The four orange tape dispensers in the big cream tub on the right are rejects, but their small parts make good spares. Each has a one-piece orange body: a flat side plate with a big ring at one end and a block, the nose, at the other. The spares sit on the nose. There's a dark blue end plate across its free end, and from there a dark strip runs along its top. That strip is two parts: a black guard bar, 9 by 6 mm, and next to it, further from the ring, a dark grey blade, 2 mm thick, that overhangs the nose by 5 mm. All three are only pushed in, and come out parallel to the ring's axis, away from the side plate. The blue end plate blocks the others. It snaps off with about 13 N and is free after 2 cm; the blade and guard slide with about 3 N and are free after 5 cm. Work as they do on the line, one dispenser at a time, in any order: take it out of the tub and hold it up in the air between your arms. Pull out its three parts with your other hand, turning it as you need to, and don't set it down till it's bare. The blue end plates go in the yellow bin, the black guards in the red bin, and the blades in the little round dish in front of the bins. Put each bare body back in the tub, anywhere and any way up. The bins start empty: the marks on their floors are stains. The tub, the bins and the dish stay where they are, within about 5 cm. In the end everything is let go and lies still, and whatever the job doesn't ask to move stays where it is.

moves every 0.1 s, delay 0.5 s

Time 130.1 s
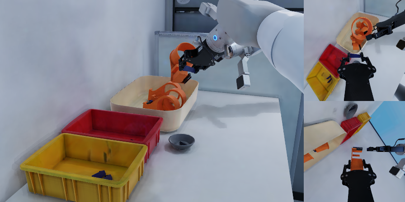C520 R532564500415518450531439427049e665529537 L523563473462564567593522530040e556528350

L477514475502490497490
L477514475502490497490
L476514474502490498490
L476514474502490498490
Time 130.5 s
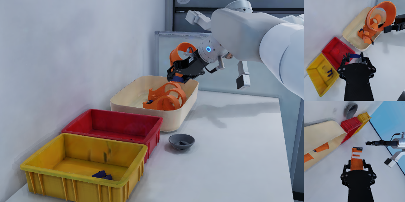C520 R532564500415518450531439427049e665529537 L513567463454562563588520544040e558531344

L476514474501489498490
L476514475501489498490
L477514476502490498490
L476514474502490498490
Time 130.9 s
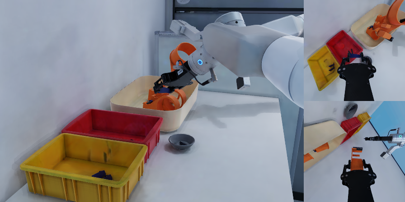C520 R532564500415518450531439427049e665529537 L504572454448562559581516556040e560534339

L476515474502490498490
L477514474502490498490
L477515474502490497490
L477516475502490497490
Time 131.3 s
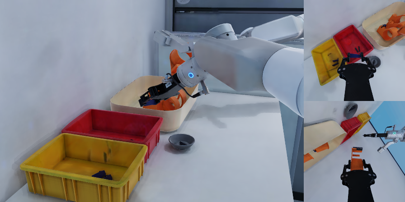C520 R532564500415518450531439427049e665529537 L495577445442562552573513567040e562536336

L477518475502489498490
L479520476501489498490e504513503
L481523479501490498490e504514505
L482525481502490498490
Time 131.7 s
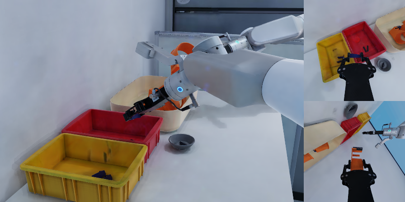C520 R532564500415518450531439427049e665529537 L485583434436562545563508578040e564539334

L483527481502490498490
L483527482502490498490
L484527483502492498490
L485526483501493498490
